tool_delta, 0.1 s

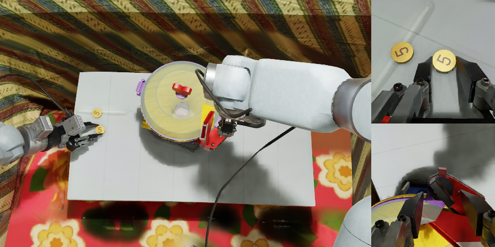R 98 1099 303, 1 100 1, -17 1 -98, 45. L -251 1303 341, 62 72 31, 44 0 -90, 27. Camera 1316, 0 96 27, 100 0 0

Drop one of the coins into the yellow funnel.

R504500499500500448501 L500500500500500500493
